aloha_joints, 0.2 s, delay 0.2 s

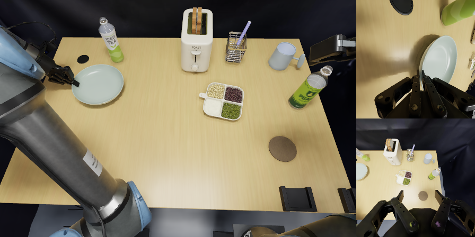R joints -72 -54 -111 -77 81 15, 379 -310 422, 48 -1 -88, 0 -100 1, 87. L joints -49 -127 -84 -80 68 44, 601 464 40, 0 -50 -86, 0 -86 50, 7. Camera 74 -8 740, 46 3 -89, 3 -100 -2
[-0.856, -2.212, -1.474, -1.388, 1.187, 0.775, 0.08, -1.256, -0.951, -1.942, -1.338, 1.418, 0.258, 1.00]

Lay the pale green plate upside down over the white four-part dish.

[-0.855, -2.208, -1.473, -1.389, 1.187, 0.775, 0.00, -1.256, -0.951, -1.942, -1.338, 1.418, 0.258, 1.00]
